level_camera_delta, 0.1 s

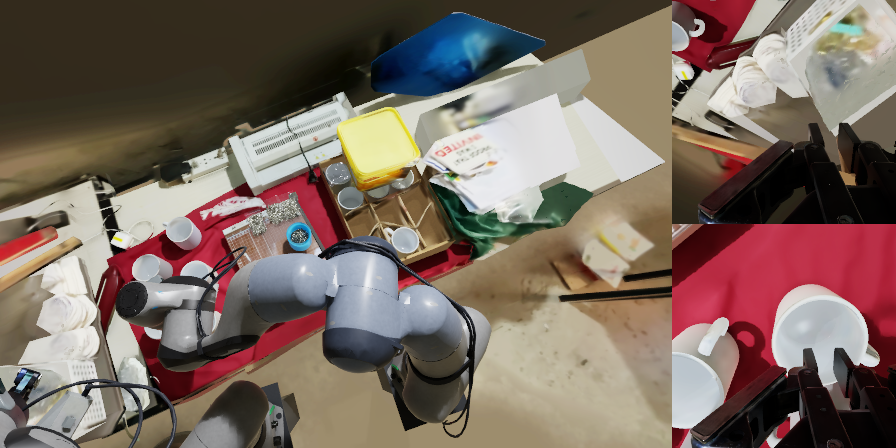R -384 1079 122, 2 100 0, -8 0 -100, 20. L -558 742 -50, -46 86 19, -38 1 -93, 20. Camera 1200, 0 94 35, 100 0 0

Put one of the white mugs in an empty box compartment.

R504526501500500502499 L500500500500500500501
